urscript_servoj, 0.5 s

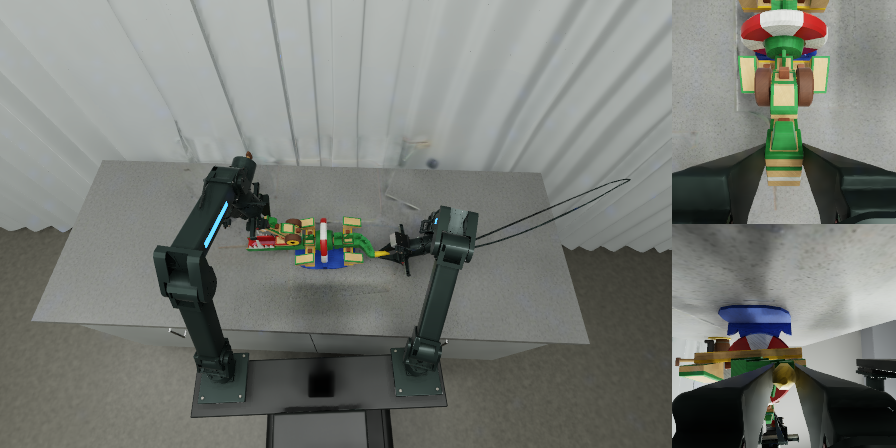R joints -17 137 78 -59 -61 -126, 338 -203 88, 0 91 -43, -100 0 0, 18. L joints -11 109 97 -69 14 -100, 384 143 256, 5 -26 -97, -100 1 -5, 31. Camera -93 -45 1137, 46 -1 -89, -3 -100 -1
servoj([-0.3010, 2.3946, 1.3600, -1.0301, -1.0599, -2.1962]) # right
rq_move(202) # right
servoj([-0.1842, 1.9060, 1.6988, -1.2114, 0.2425, -1.7412]) # left
rq_move(163) # left

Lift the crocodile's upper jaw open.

rq_move(249) # right
servoj([-0.1855, 1.9073, 1.6984, -1.2062, 0.2673, -1.7428]) # left
rq_move(182) # left
